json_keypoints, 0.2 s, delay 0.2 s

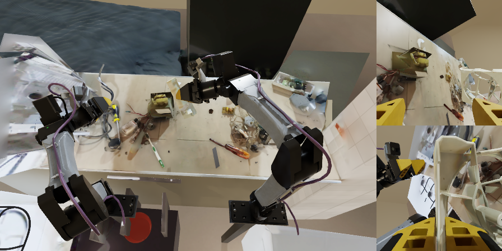R 301 25 302, 6 90 -42, 47 -40 -78, 5. L 284 293 254, 78 -55 -29, -11 -59 80, 60. Camera -193 -21 877, 55 2 -84, 5 -100 1
{"right": {"points": [292.9, -83.1, 352.9, 294.7, 30.3, 311.8, 306.3, 20.4, 292.6]}, "left": {"points": [190.1, 358.6, 289.5, 279.6, 269.3, 286.1, 288.6, 316.4, 222.4]}}

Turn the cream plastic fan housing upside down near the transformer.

{"right": {"points": [302.7, -93.8, 323.6, 304.5, 4.6, 254.2, 318.2, -5.3, 243.5]}, "left": {"points": [187.6, 360.0, 280.6, 276.0, 269.9, 273.6, 282.5, 316.5, 209.2]}}
